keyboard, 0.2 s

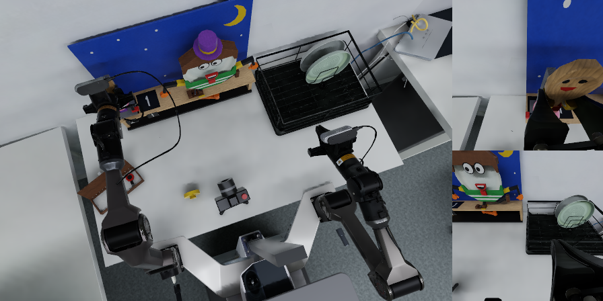R 284 812 300, -28 47 84, 94 -1 33, 0. L -360 779 416, -27 54 80, 95 0 32, 41. Camera 1080, 0 96 28, 100 0 0

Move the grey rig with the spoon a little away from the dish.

L> x41
